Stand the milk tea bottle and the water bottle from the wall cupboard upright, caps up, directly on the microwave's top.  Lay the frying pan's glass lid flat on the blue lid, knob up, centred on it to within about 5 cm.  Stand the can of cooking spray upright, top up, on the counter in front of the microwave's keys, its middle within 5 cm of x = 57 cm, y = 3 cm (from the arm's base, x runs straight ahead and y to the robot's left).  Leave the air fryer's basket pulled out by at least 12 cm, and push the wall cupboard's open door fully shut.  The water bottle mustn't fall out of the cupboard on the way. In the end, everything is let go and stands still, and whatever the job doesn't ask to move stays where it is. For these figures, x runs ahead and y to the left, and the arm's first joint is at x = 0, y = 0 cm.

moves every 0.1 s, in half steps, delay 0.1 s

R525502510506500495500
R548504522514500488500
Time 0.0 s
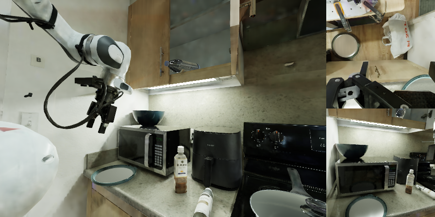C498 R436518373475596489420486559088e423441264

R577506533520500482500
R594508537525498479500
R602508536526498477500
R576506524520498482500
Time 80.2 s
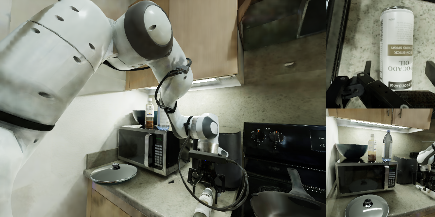C498 R541586383485595473410498543080e480458329

R519528525
R519528525
R517526524498504496500
R518522523498504496500
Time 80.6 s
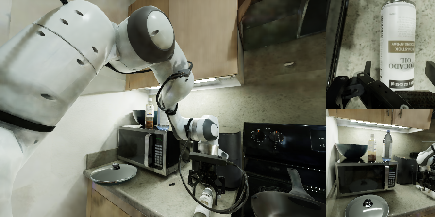C498 R542588384485595473410497543080e481459330

R517518522498504496500
R516516519
R516516519
R514516518
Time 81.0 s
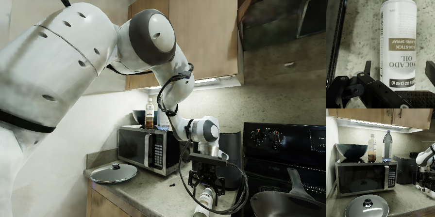C498 R542588385484595474410497544080e481460331

R514514515498502496460
R513512509498500496460
R510506503498500496460
R508502499497498498460
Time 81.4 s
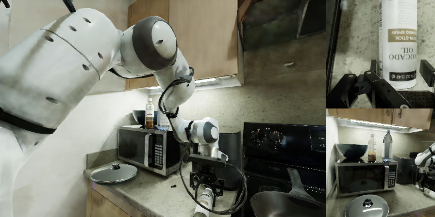C498 R543590388485595474411498545061e482462332

R503498495498498499460
R502496494498498499460
R499496494500500500460
R498496496500500500460
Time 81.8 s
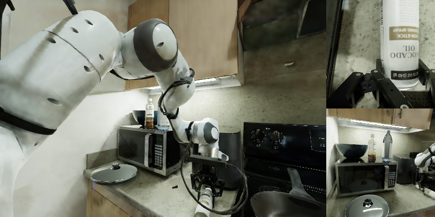C498 R544591388486595473411500545052e483463333

R498496496
R497496498
R497496498
R497496498
R497496498
R497496498
R497496498
R497496498
R497496498
R497496498
R495498497
R495498497
R495500497
hold
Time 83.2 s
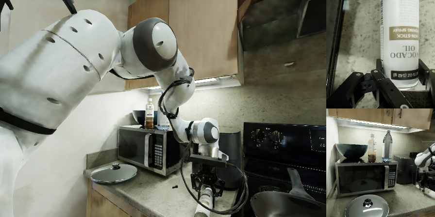C498 R544590387486595473410500545052e482462333

hold
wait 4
R495474497
R491450489
R475414487507496500490
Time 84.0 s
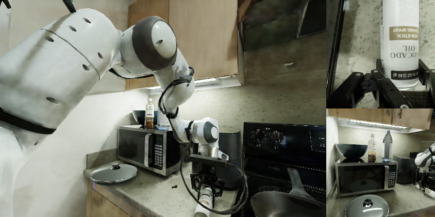C498 R544590387486595473411500545052e481461332

R460386484512492504490
R442400498525486506490
R432424513536480508490
R430454526543474508490
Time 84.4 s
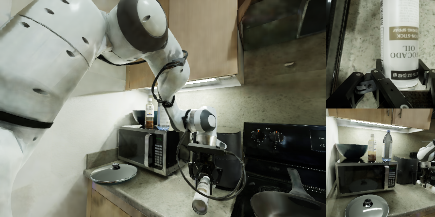C498 R540576387488597480409497542052e476453326

R434476531546472508490
R437484534547472506490
R443484536548472505490
R447480536549472503490
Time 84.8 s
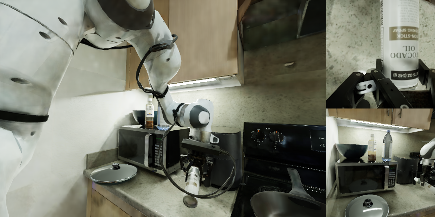C498 R531572393485599500405486528052e468446319

R449476537549472503490
R452474537549472503490
R453474538549472503490
R456474538550472501490
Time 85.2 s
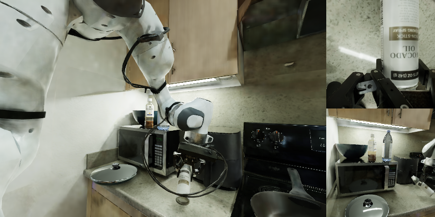C498 R522570398480596521403478511052e464443315

R457476540550472501490
R458476542552472500490
R460474543552472500490
R460474543552474500490
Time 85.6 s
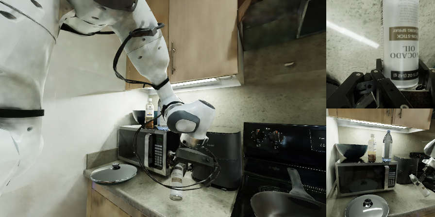C498 R515567404474587541404474492052e461441313

R459472544550474501490
R455468546552472503490
R453464550554472504490
R453462553555472505490
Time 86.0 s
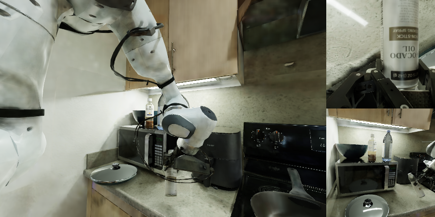C498 R508565409467576556406478475052e461441312

R455464554555472505490
R455466556555472505490
R457468560555472505490
R456468562557472506490
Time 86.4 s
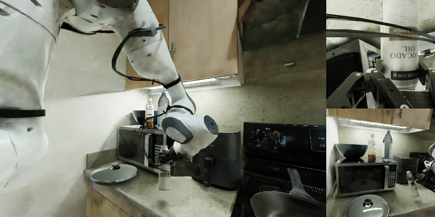C498 R500561413457561567411483458052e463442312

R458466566559472507490
R465468566554476507490
R474470568551480507490
R488488558543486506490
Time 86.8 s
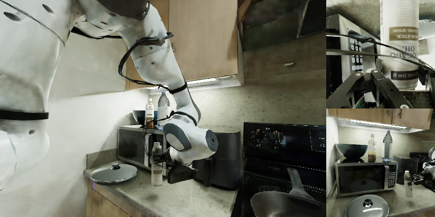C498 R491559418446544572418492443052e468444314

R500506549534490504490
R511522540524496505490
R515526535519498504490
R519518533517500504490
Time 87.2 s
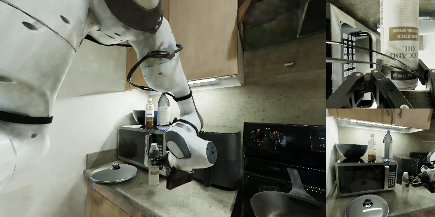C498 R487562421441536572422497438052e474448316

R520514531515502503490
R522510531513502502490
R522504528512502501490
R522502528512502501490
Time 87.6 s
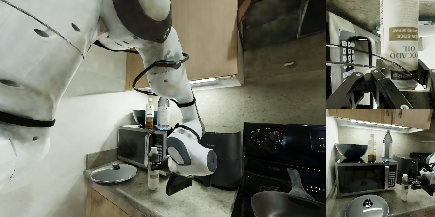C498 R487566422440534573422497437052e478451317

R523504526510502500490
R521506525510502500490
R521510525510502500490
R521512525510502500490
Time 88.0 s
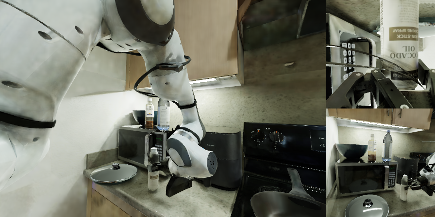C498 R487567422440533573422497437052e480452317

R521514525508504499490
R524510525508504499490
R523506526508504499490
R523502526508504499490
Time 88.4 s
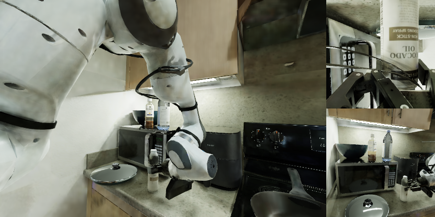C498 R487569422440533573422497437052e481453318

R523500526508504499490
R523498526508504499490
R521498525508502499490
R518500523508502499490
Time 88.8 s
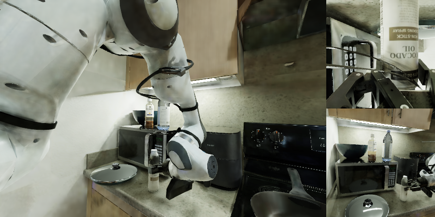C498 R488569423441532574422498438052e482454318

R511502515
R503502510
R498500503
R496498499
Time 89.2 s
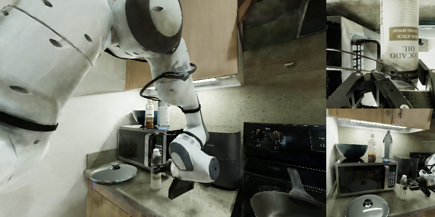C498 R490569426442530575421500439052e483455319

R495498497
R496498495
R496498495
R496500495
R496500495
R496500495
R496500495
R496500495
R497500498
R497500498
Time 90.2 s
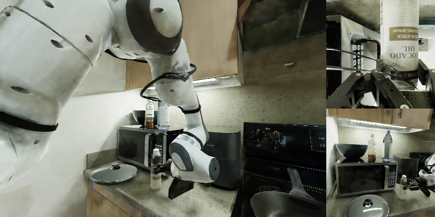C498 R490569426441530575421501438052e484455319

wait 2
R500498497498500499536
R501498496498500499536
R502498494498500499536
R505496493498500499527
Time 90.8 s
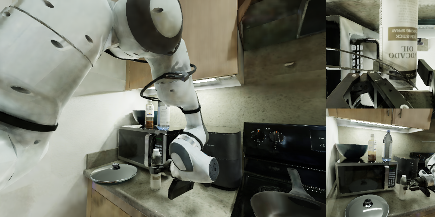C498 R490569426441530575421500438065e484455319

R517478480498500499518
R527460465498500499509
R546430442498502499500
R562408423494504498500
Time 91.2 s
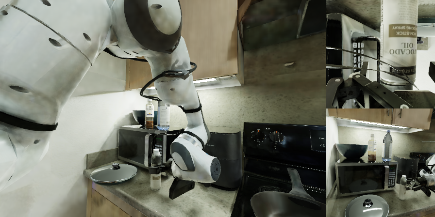C498 R491567424441529576421501438088e482454318

R573410424484516498500
R576418434476526500500
R565440453468534500500
R556456469464540502500
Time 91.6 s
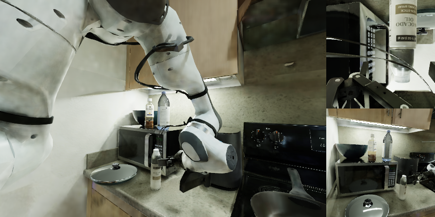C498 R503555415448532579416499445088e475447312

R555472480463544501500
R556480486464548502500
R557482489466548500500
R559482490466550500500
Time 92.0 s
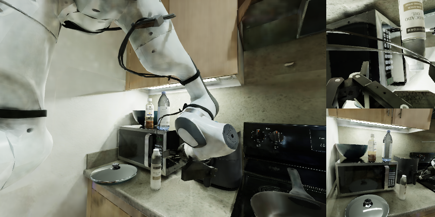C498 R512551412463544582408492463088e464442309

R559482490466550500500
R559480490466550500500
R559480490466550500500
R560478488466552500500
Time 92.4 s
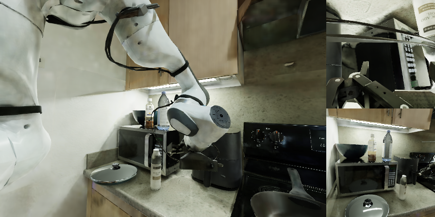C498 R521548411481557580402488485088e456439308

R560480488466550500500
R561480487467550499500
R562478488467550499500
R567476491468550500500
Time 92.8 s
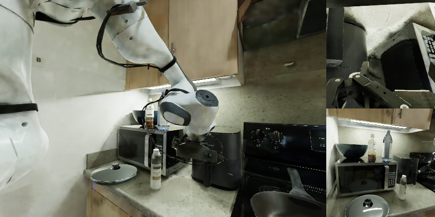C498 R529546409499569572401488511088e450438308

R569474495470550498500
R573470500472550498500
R577468503473550496500
R577468505475550497500
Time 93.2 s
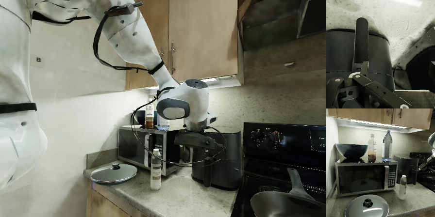C498 R537544406514581557406492534088e449437308

R577484523481544496500
R578502535488536496500
R576514542494528498500
R569518544498522499500
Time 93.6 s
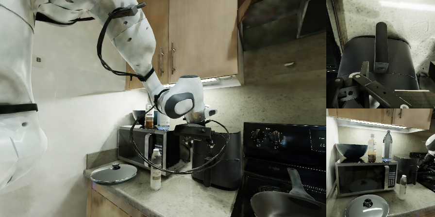C498 R544542405524588542414500551088e451438309

R558518546503514500500
R547514548507510497500
R537510548507506497500
R532506545507504497500
